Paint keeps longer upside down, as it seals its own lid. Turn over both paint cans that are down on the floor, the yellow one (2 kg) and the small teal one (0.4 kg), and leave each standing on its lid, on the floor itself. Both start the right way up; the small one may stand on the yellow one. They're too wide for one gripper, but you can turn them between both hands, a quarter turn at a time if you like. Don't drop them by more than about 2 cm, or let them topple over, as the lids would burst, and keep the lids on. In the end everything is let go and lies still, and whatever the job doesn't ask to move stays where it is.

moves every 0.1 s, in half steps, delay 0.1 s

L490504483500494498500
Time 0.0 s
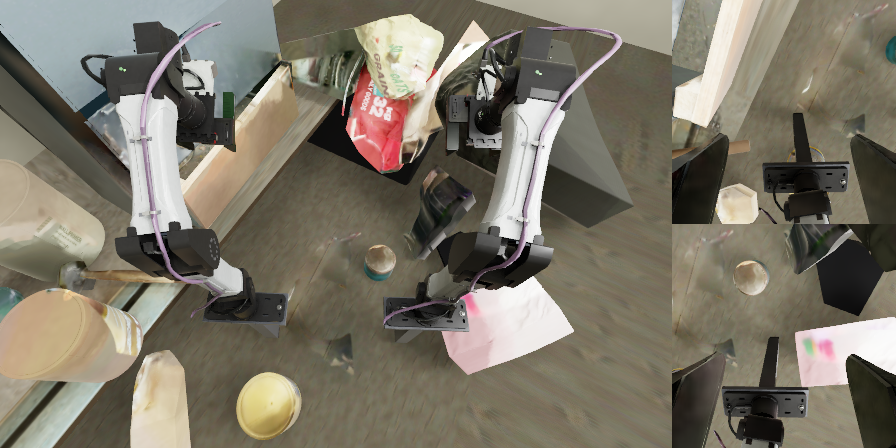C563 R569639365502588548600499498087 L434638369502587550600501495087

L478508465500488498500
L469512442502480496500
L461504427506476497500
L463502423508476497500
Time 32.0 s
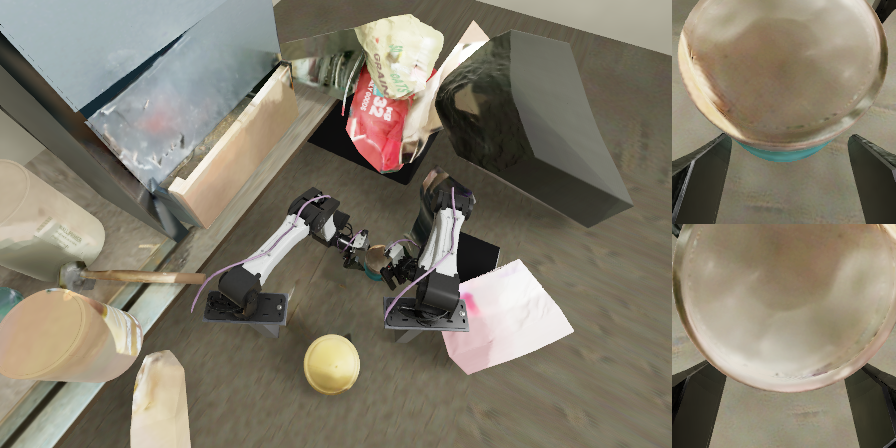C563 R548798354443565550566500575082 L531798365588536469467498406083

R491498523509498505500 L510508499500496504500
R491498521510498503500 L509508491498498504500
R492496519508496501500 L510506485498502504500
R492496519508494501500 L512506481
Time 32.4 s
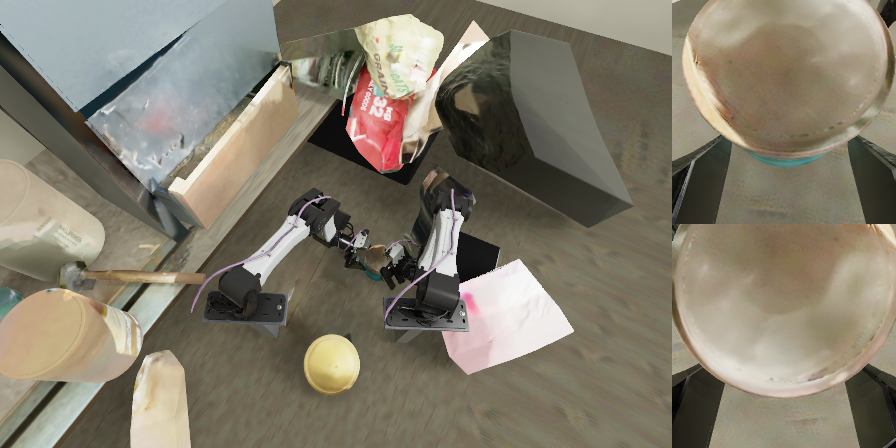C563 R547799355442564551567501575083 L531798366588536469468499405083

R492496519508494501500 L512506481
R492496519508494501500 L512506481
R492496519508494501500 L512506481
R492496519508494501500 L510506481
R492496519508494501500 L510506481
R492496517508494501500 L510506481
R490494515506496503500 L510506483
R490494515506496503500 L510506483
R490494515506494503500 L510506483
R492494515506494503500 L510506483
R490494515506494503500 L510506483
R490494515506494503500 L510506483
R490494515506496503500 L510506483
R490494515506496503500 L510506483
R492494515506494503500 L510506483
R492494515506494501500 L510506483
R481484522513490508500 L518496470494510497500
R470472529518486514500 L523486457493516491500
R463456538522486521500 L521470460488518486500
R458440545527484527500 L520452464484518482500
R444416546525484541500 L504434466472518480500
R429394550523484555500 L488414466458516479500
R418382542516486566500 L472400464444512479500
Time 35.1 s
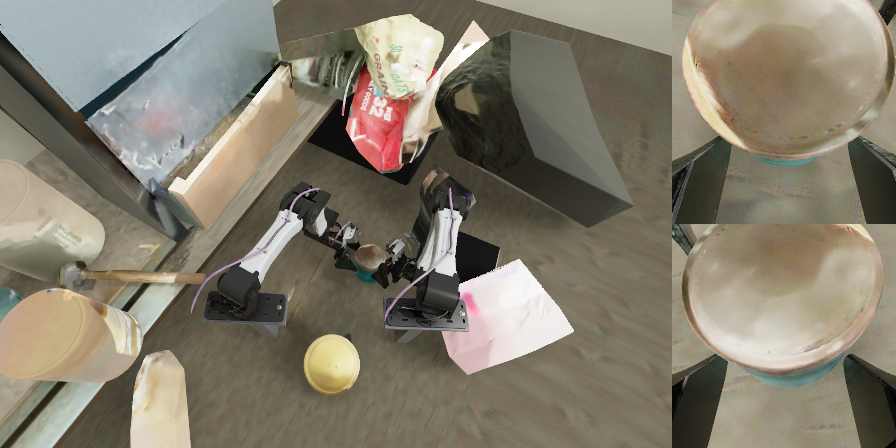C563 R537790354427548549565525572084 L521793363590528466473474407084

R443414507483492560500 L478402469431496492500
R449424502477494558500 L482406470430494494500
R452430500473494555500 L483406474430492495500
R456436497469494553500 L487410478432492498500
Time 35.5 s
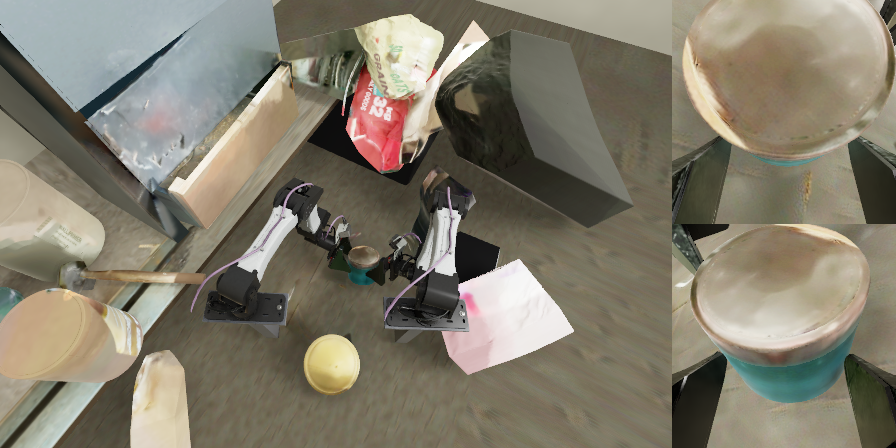C563 R531784352420538546559549564085 L514789359591524466482449416084

R459444491466494548505 L488410480432492500500
R462448485462496548500 L490410485432490500500
R462452479460496548500 L490410487429488501500
R465456476456496545500 L493412491429488501500
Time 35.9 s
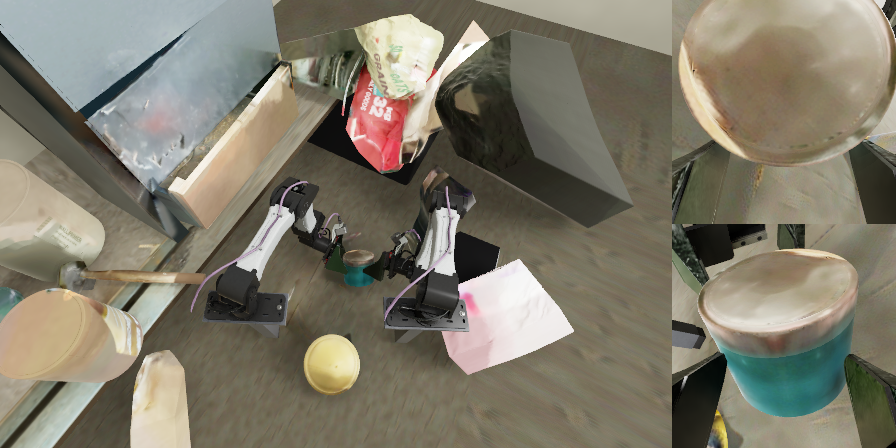C563 R527780352415531543551569551085 L510787354591523466493428431084

R465460470452496543500 L494412497431488502500
R467460470449498542500 L496414503431486502500
R468462468447498542500 L495416505431484504500
R468464466445498542500 L497420510431484504500
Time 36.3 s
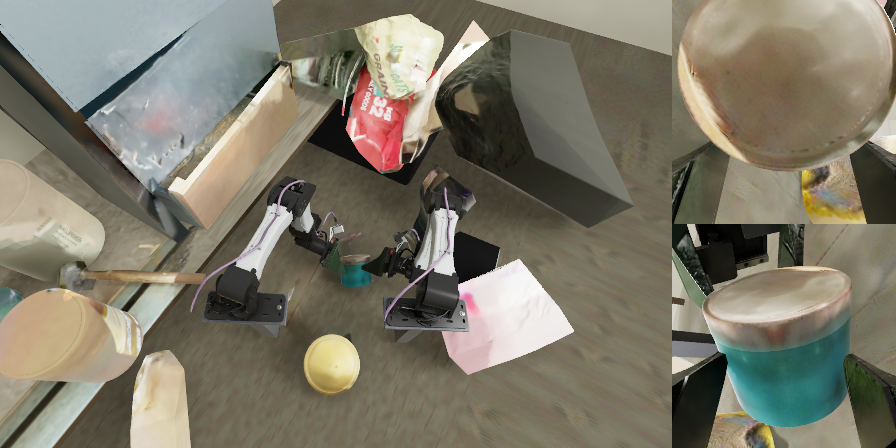C563 R525778352414528542543584534084 L507784351592521466503412453084

R468464462441498541500 L495424511431484506500
R468464462439498541500 L496428518433484506500
R469464460437498541500 L498430520433484506500
R469466460435500538500 L499436524435484506500
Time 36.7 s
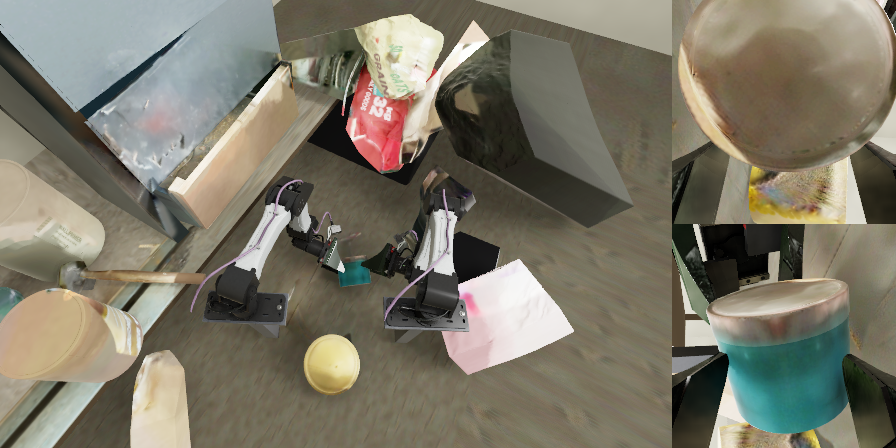C563 R524777352413527542534593512082 L505780348592520466514403480084

R471468460433500538500 L499442528435482506500
R470468462433500538500 L498448530437482508500
R471468460431500538500 L498454532437482508500
R471470458427502537500 L498460530436484510500
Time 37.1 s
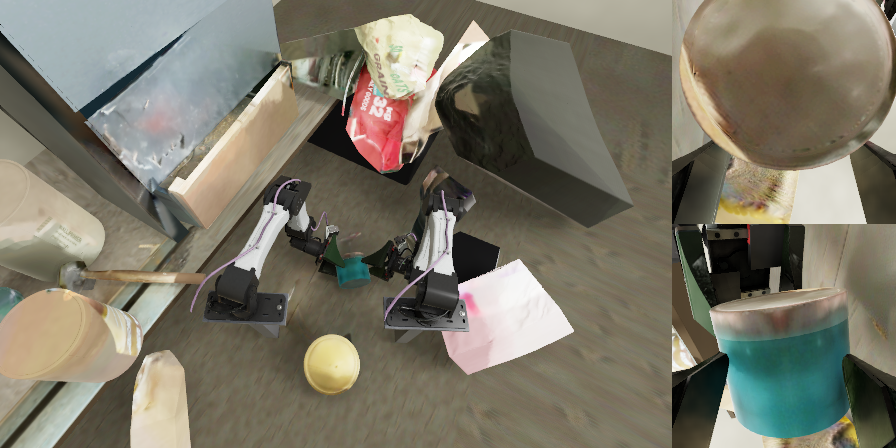C563 R523776353414528542526596489082 L505777348592519467523403508084

R471470458425504537500 L499466528436484512500
R469472458423504539500 L497472524434484516500
R469472458421504539500 L497476522433486518500
R471474460421506539500 L497484522435486522500
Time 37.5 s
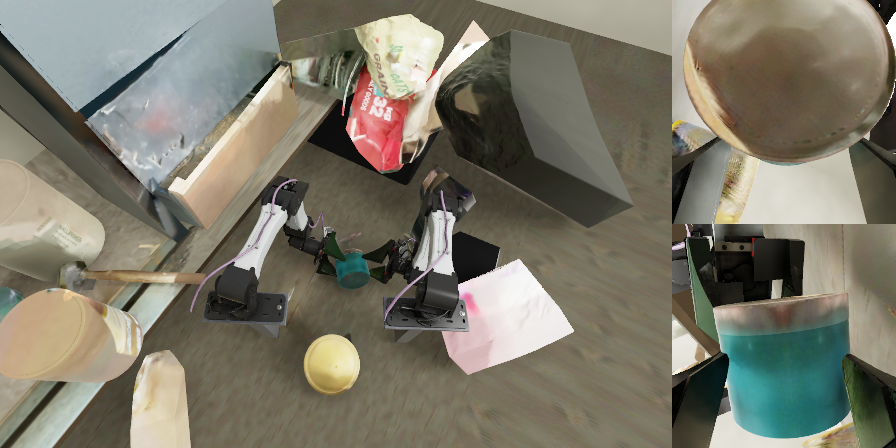C563 R523776354416533544518592464082 L504775350593518468529411534084

R472472464421508539500 L499488522437488525500
R472472466423510539500 L500492520438490529500
R472474468423512537500 L502498520438492531500
R473476471423512537500 L502504516439494537500
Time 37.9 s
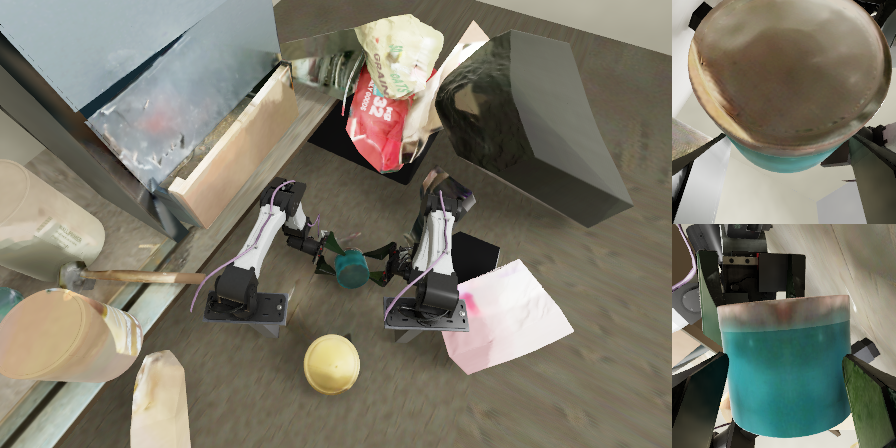C563 R524778355419540543507580440082 L504774353593520468535426557084

R473478471423514535500 L503510510439496539500
R475480471425514533500 L504514502440496545500
R477482477428516531500 L502518500440498547500
R478482479430518528500 L503520494443498552500
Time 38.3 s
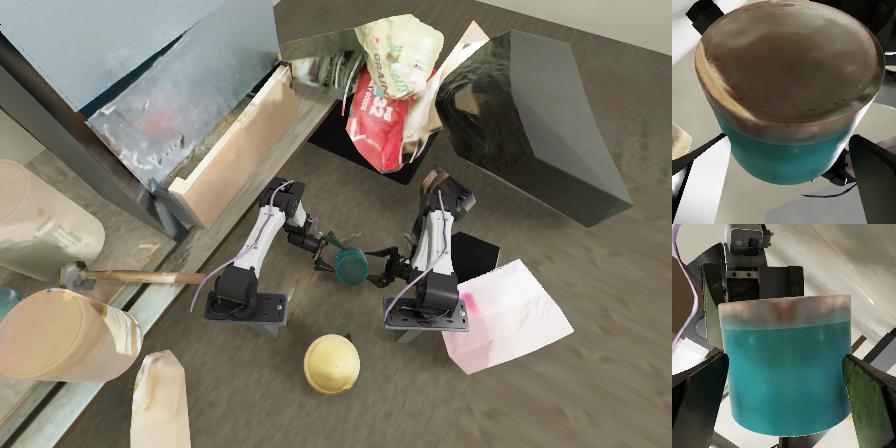C563 R524781356423548541495560420082 L504777357590528466544446572085

R482484486433522524500 L505522495445500556500
R487486490435524518500 L507524491449502558500
R492488497438524515500 L509524489452506561500
R499494506445526507500 L512524487458508563500
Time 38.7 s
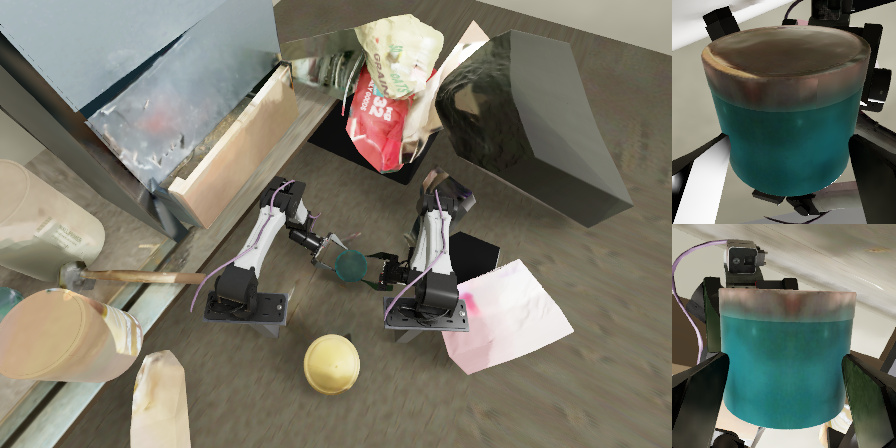C563 R524784354426557535482534408081 L505782360582542462553469579084

R504498515450526500500 L512524483462506564500
R506502519456524495500 L512526483470506565500
R509506523463522489500 L516526484478508564500
R512506530474518485500 L521520491487508555500
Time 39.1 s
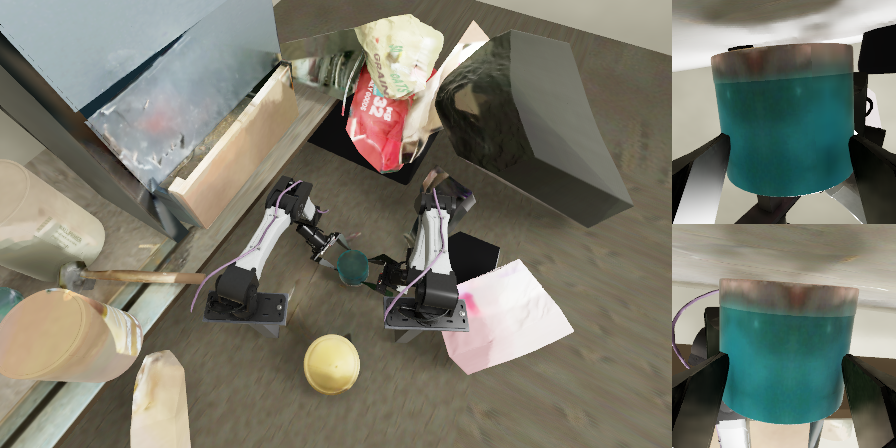C563 R526790352433569528471510405081 L507790362566561456562489578084

R514502532482512484500 L521510492493506543500
R510496533490508487500 L519502492492504533500
R506488535497506492500 L513490492491500523500
R506484535499504492500 L514488500496500520500
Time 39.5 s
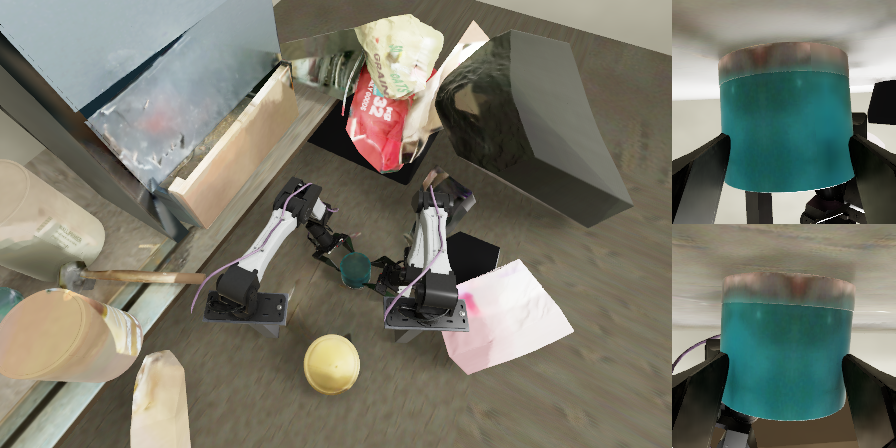C563 R528795351442579521466500406082 L509796362551574456567498574084

R506484535501504492500 L514490504502502518500
R508484533499504490500 L515492510506504517500
R506480535503504494500 L513490512506502515500
R500470536506502499500 L513482510505502511500
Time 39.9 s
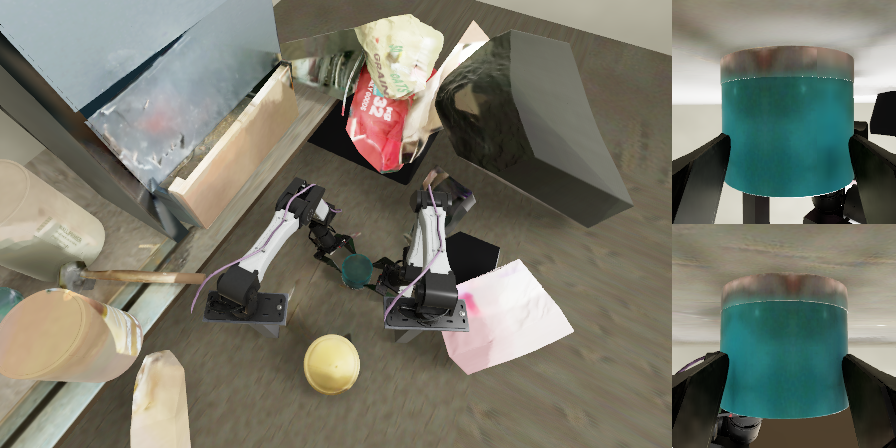C563 R529797351447583519465499406082 L510796362547576456568501574084

R494466535508500503500 L516476504501504506500
R494466535508500503500 L514476504501504506500
R492466535509500505500 L514476504501502506500
R491466537509500505500 L512476503501502506500
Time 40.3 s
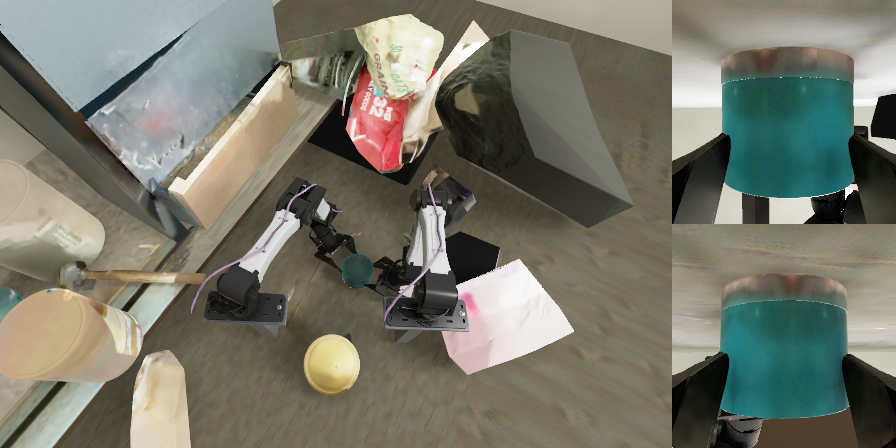C563 R530797351449584518465499406082 L511797362546577456568501573084

R492466535509500505500 L512476503
R491466537509500505500 L512476503
R491466537509500505500 L512476503
R491470537511500507500 L510478503
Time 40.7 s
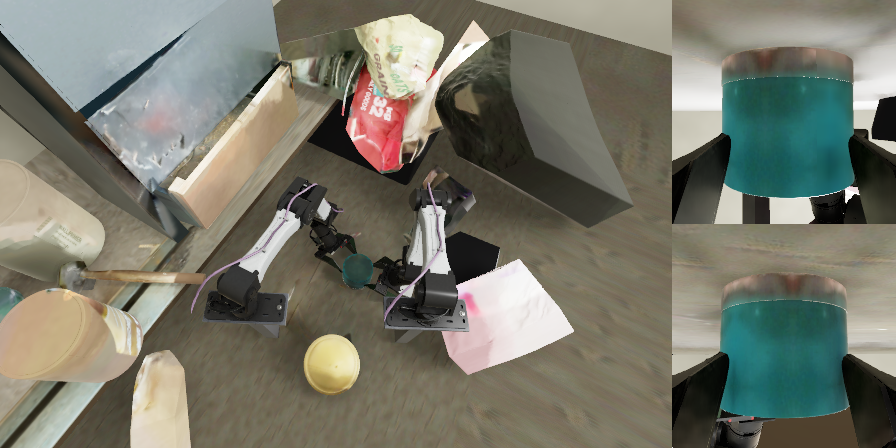C563 R530796351450585518465499407082 L511796362544579457569501573084

R490474535511498507500 L510478499
R491480527511498509500 L509480493492500497500
R491482523509498509500 L509480489490500497500
R491482523509498509500 L509480489490500497500
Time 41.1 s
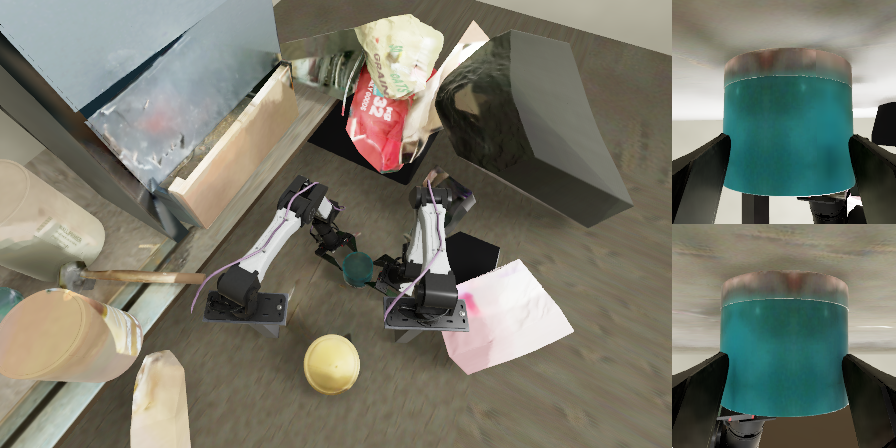C563 R530795352450585518464499407082 L511796364542581459569500572084

R491484523509498509500 L507480489490498497500
R491484523509498507500 L509480489490498497500
R491484523509498507500 L509480489490500497500
R491484523509498507500 L507480489490500497500
R491484523511498507500 L507480489490500497500
R491484523511498507500 L509480489490500497500
R491484523509498507500 L509480489490500497500
R491484523511498507500 L507480489490500497500
R494490515505498505514 L507486495496500498500
R499494510500500500500 L506492501502500500500
R502498504500498500496 L502494498
R504502497500496498495 L500496496
R508510485500492498500 L493496491496504500500
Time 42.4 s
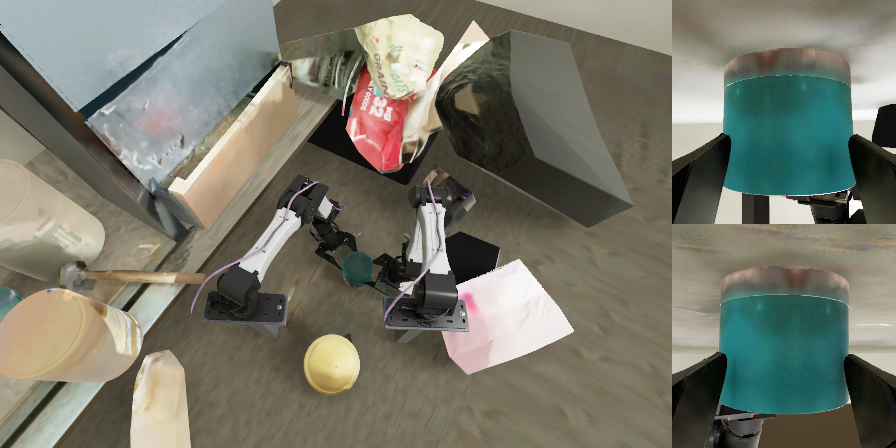C563 R530794352449584518465499406085 L511796364542582460569500572084

R511514473500488500500 L488496486492506501500
R527510461500486500500 L476490499492506499500
R541504449496486500500 L462484514492504501500
R549504444491486491504 L457488521494502499500
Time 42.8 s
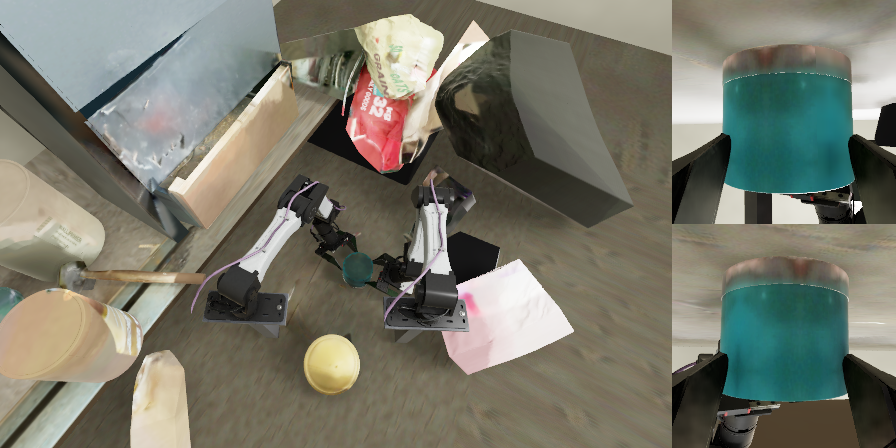C563 R531793353447582519468502405082 L511795364541582459571500571084

R548510435484484482505 L452494528498500500500
R538504418477470471500 L446500526502498502500
R534500401470462466500 L441506521502498502500
R533492393467454460500 L438508513502500504500
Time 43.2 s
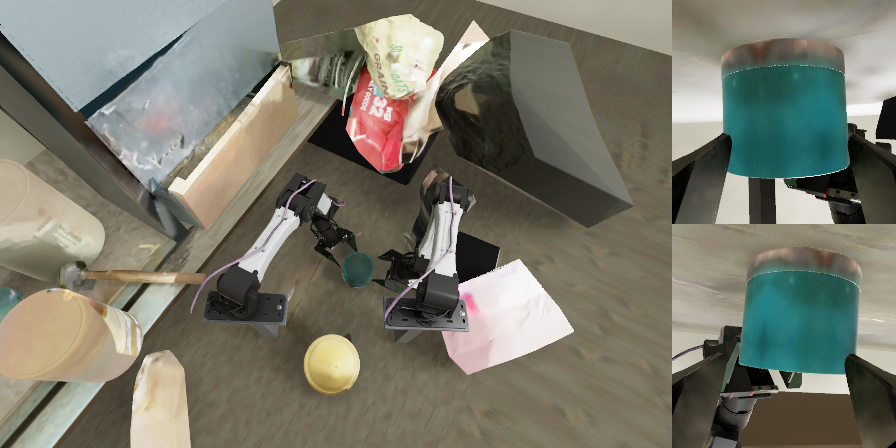C563 R536789354447582521474508404086 L510794366542581459572498570083

R537488394467450456500 L435510506501502506500
R537486396467448454500 L431512502501502508500
R533486393467446454500 L429512501503502508500
R533488393467446454500 L427512503505502509500
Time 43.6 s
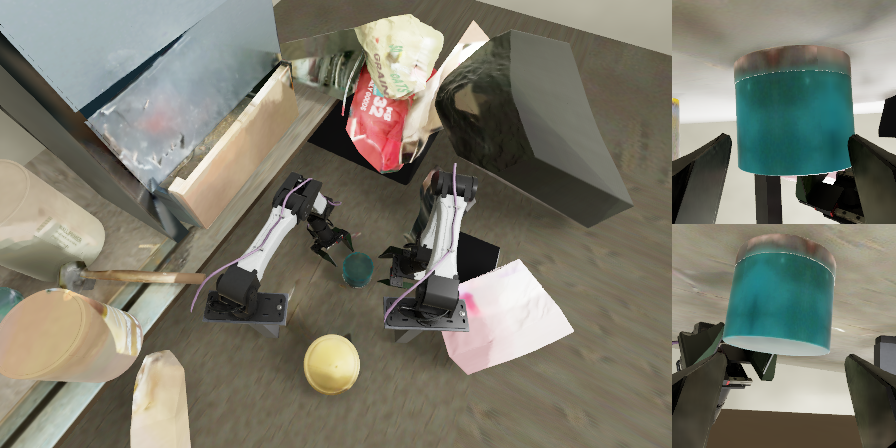C563 R538781351456589512495510401086 L506794366543581459572497569083

R535488391467446454500 L429512507507502509500
R537490392465446453500 L436510516511504509500
R539490394466446451500 L439508523513504510500
R541490396468446452500 L441506523513504508500
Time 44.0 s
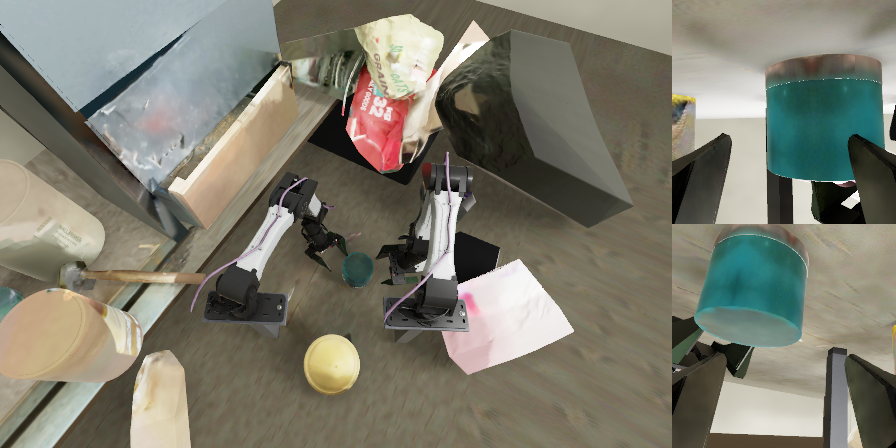C563 R537776348467594502520509402086 L500796362541580457573499568083

R545488395468446450500 L441506523513504508500
R549488395468446450500 L439506519511502509500
R553488398468446448500 L442508517511504509500
R554488402470446448500 L442508515511504509500
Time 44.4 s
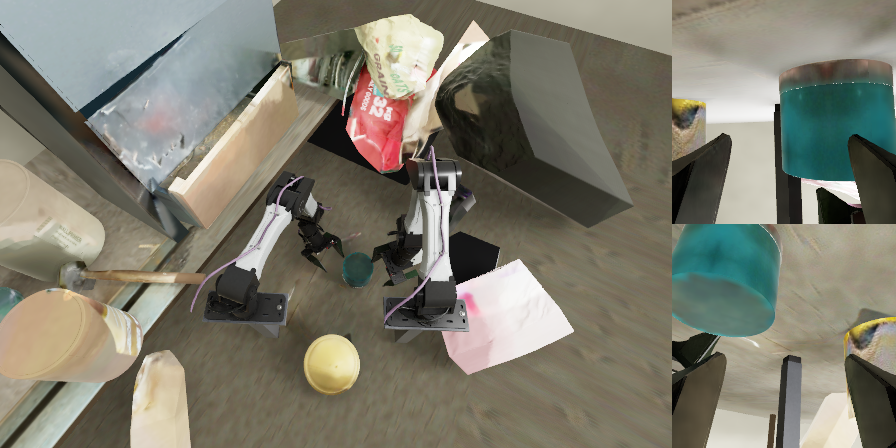C563 R535771343479598495544505410086 L497796361540581458574498567083

R558486402470446446500 L444508513511504509500
R560486403471448444500 L446508512511504509500
R564484407473446444500 L448508512511504509500
R567482409473446442500 L450508512511504509500
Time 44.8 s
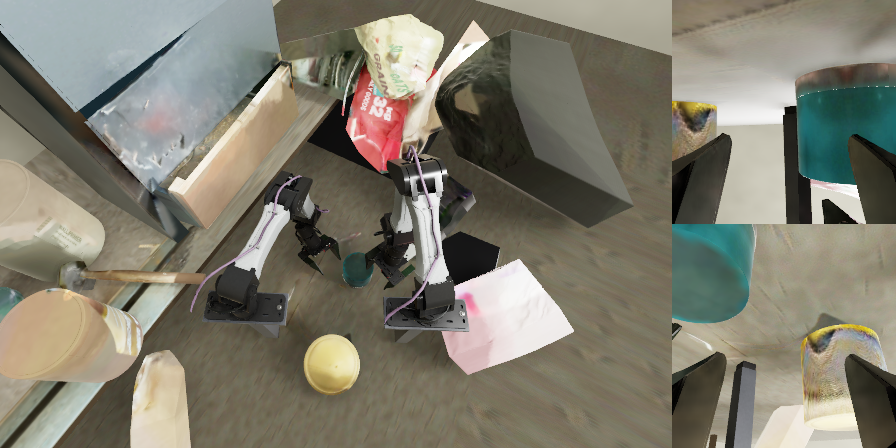C563 R532769338493599490564497423086 L494797359539582458575498566083

R573480414475446443500 L450508510511502509500
R575478416477446441500 L451510508511502509500
R578476421479446439500 L451510506511504509500
R580474423479444439500 L455510507511504509500
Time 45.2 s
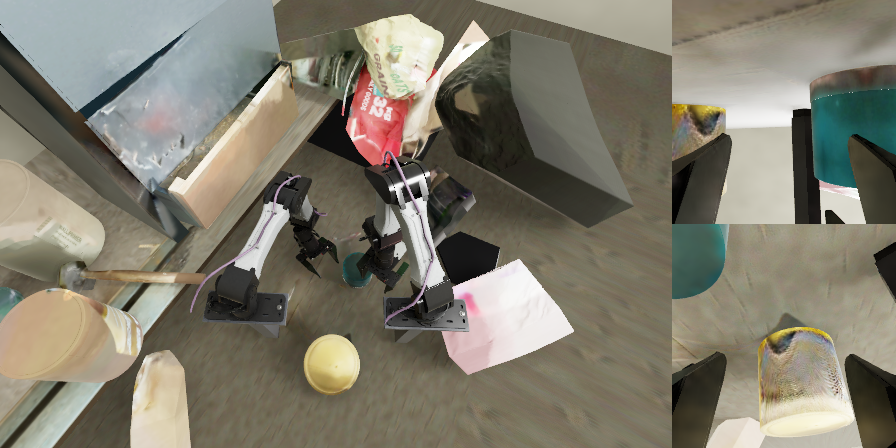C563 R530766332507599488580487441086 L491798356538583459576498565083

R583472428481444437500 L455510507511504509500
R585470434483444438500 L457510507511504509500
R584468442485444438500 L459510505511504509500
R583466450487444438500 L461510503511504509500
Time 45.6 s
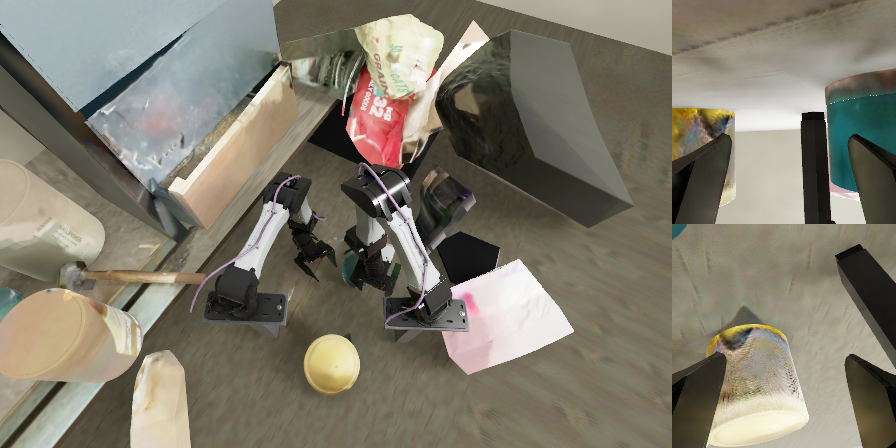C563 R529764323522597488590475464086 L490799352536584459577498564083

R584462454489444438500 L462508501511504509500
R581460464491444439500 L466510502511506509500
R582460470495446441500 L467510504511506509500
R585462482497456443500 L469508508511504507500
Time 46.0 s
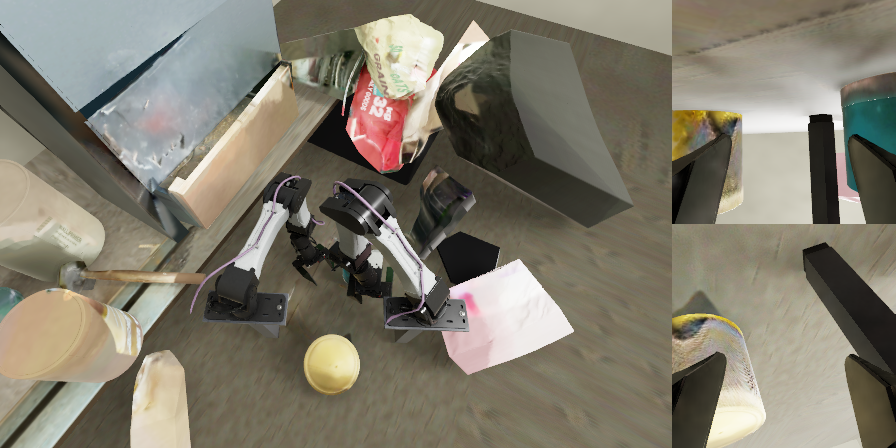C563 R529762315535593492593464488086 L488800349535584459578498563083

R582468490500464450500 L469506506509504509500
R577474499502468454500 L471504505507504509500
R570478503503468456500 L471502505505504509500
R566480504505468458500 L471502503503506508500
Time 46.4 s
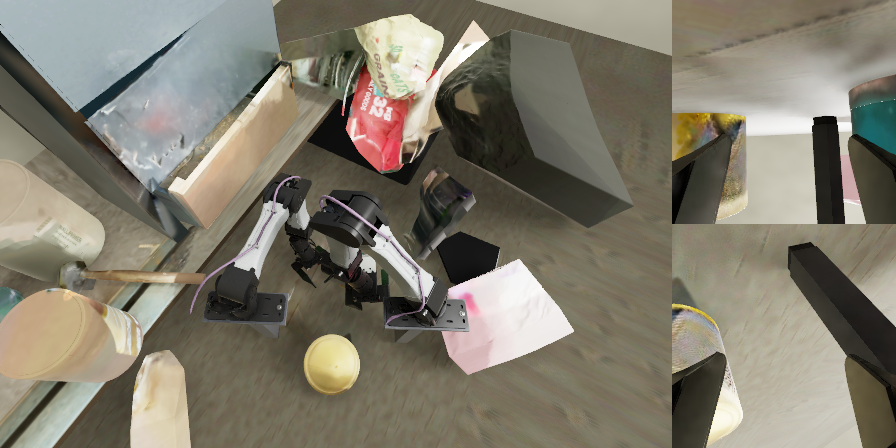C563 R528761311540592496592460500086 L487800347535585460578497563083

R566480504505468458500 L472502501503506510500
R574480505505472458500 L472502501503506510500
R579480510505478456500 L472502501503504510500
R583480514505482456500 L473502507503504508500
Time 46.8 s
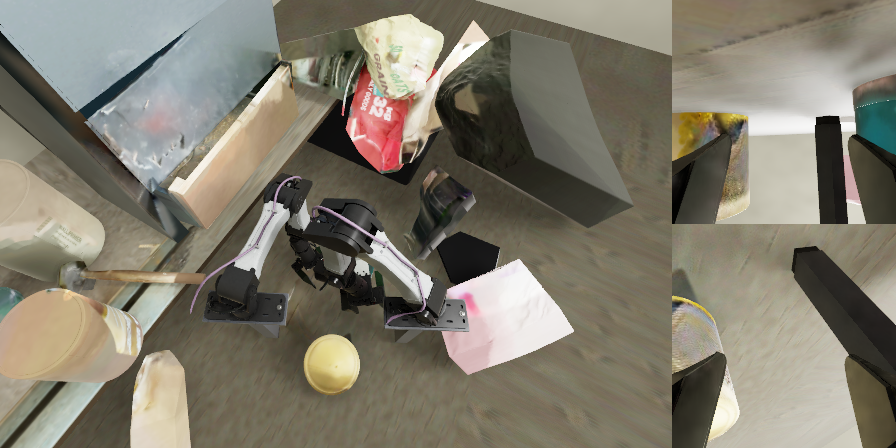C563 R526761310540592500592461508086 L487800346534585460579498562083

R585480516505484456500 L472502511505502509500
R587480515505484456500 L472502511505502509500
R589480513505484456500 L472502511505504509500
R583480512505486460500 L478502513505502507500
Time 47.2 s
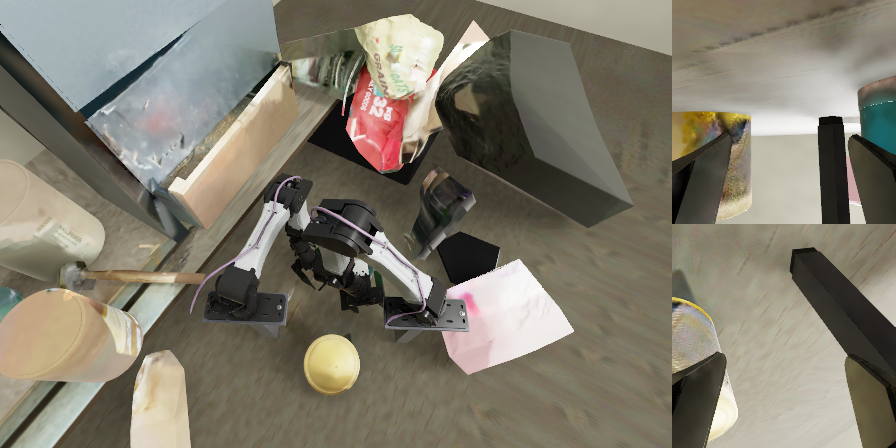C563 R526761310542591501590458509086 L487800346533585459579499561083

R571480513506488466500 L481502510
R553482514507490475500 L484502502
R537484515506492481500 L490500501
R527488511506494487500 L496498498
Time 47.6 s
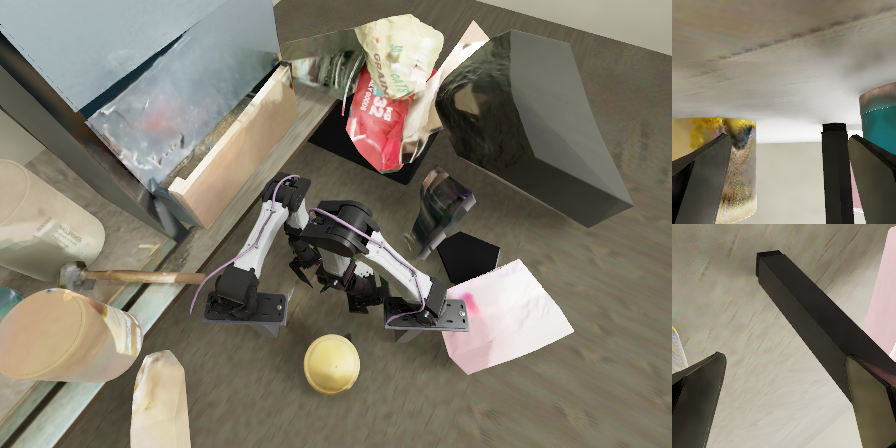C563 R533760310552586503585449513086 L484801347530587461580499560083

R515492508505496493500
R507498505
hold
hold
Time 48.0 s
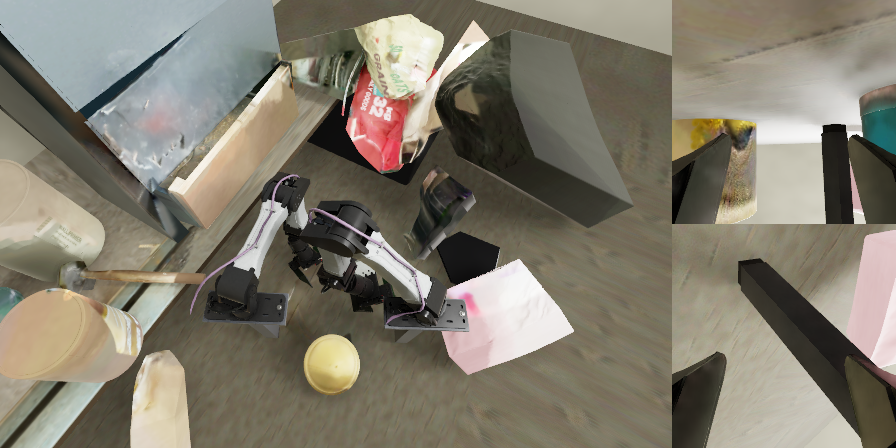C563 R536759311555583507582444514086 L484801347530587461580499560083

R496502500
R496502500
R496502500
R496502500
R496502500
R496502500
R496502500
R496502500
R505488489495490489500 L503504494502502500500
R515476476492476479500 L505510493506502499500
R518468464489464471500 L504510486506504501500
R517464458490454465500 L506514487508504499500
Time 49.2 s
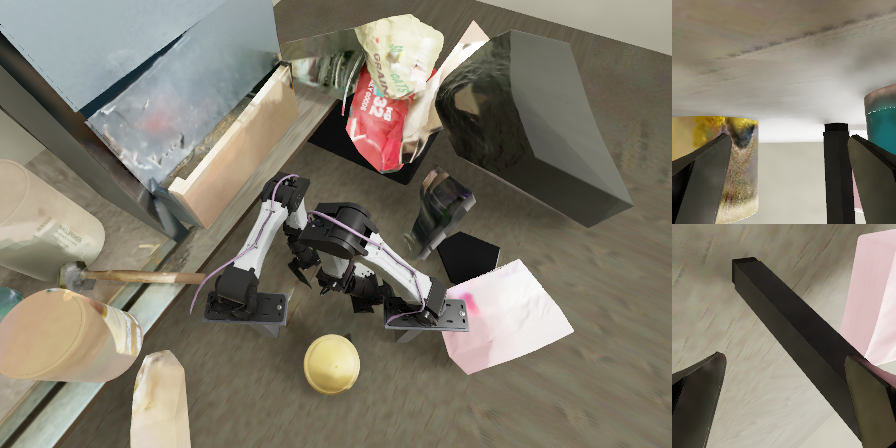C563 R537758310558581509579442519086 L484800345530587460580500560083

R517464458490452465500 L508514487510506499500
R517462460492454465500 L510516487512506499500
R519460460492454463500 L510516487512504499500
R519460460490454463500 L511516489512504499500
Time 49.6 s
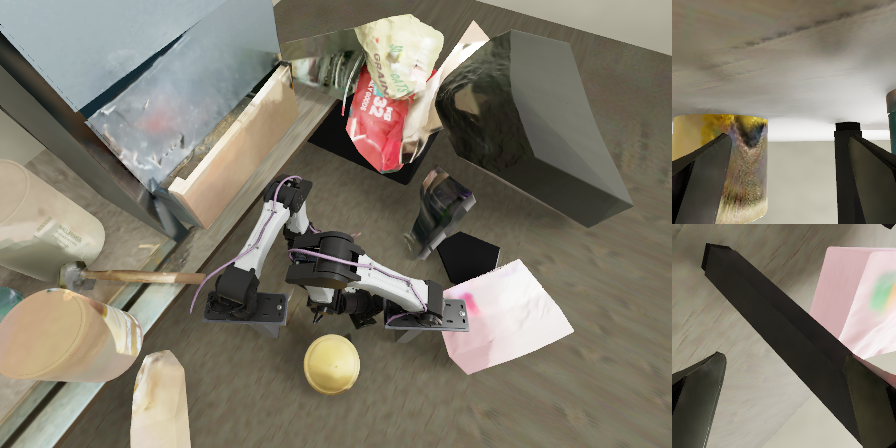C563 R536755304563574523563434541086 L483801340529587459581501558083

R517458460491454461500 L511516493512504499500
R517456458491456461500 L511516491512504501500
R515456458491456459500 L511516489512504501500
R515454458491456459500 L510516485512504501500
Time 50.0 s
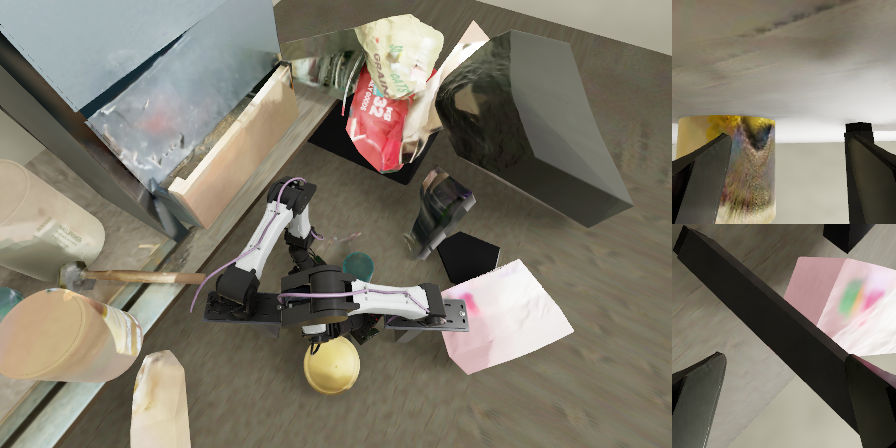C563 R535752298564567538541429557086 L484801336527587459583500556083

R513454457493456457500 L510516487512502501500
R513452459493456457500 L509516489512502501500
R511454459495454457500 L511518489512502501500
R511452461495454455500 L512518487512504501500
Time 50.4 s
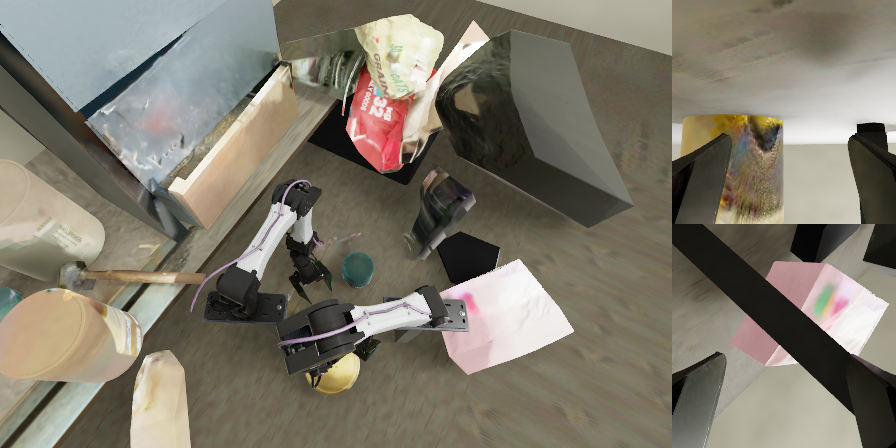C563 R533750291560561552516427567086 L484801331526587459584501554083

R507454461497454455500 L510518485512504501500
R505454460497456455500 L508516483512502501500
R505456460499454456500 L506516481510502501500
R503456462501454456500 L506516481510502501500
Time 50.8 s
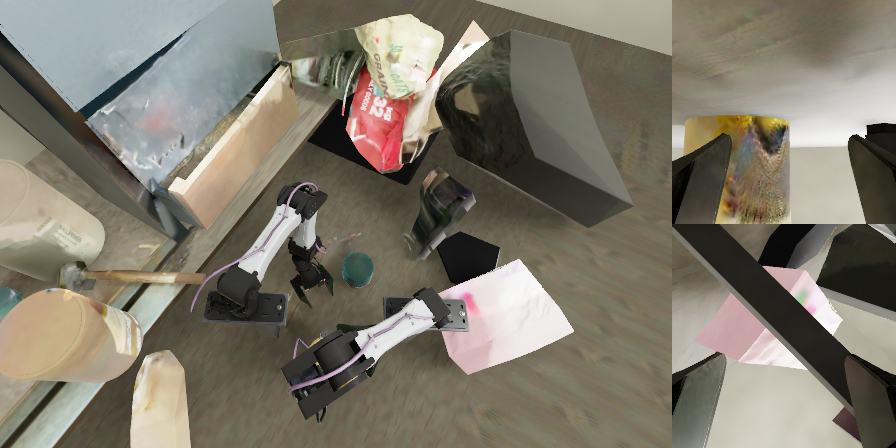C563 R530748284551556565489430570086 L485802327524588459586500552083

R503460462502452454500 L508518483512502501500
R499462462504452454500 L507518479510502501500
R496466463503452456500 L505518476510502501500
R494468465505452456500 L505518476510502501500
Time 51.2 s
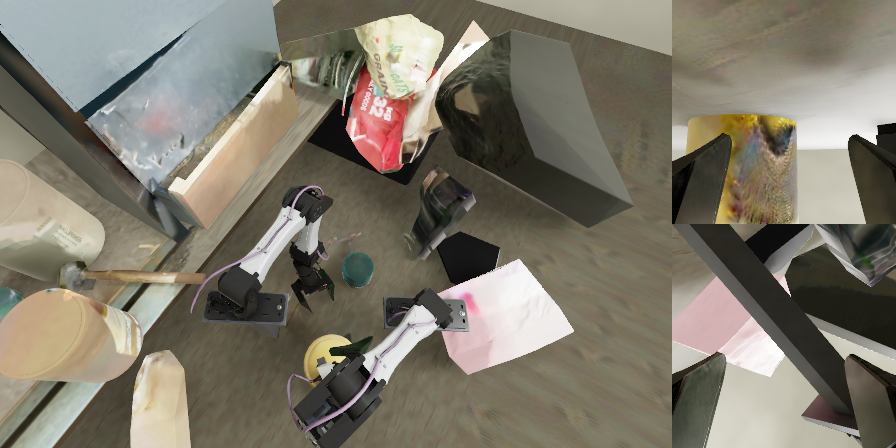C563 R528747276541553574462436567086 L486802322523589460587500550083

R492472467505450456500 L503518474510502501500
R488476468507448459500 L501518472508502501500
R486480468507446459500 L501518472508502501500
R484484468509444459500 L500518470508502501500
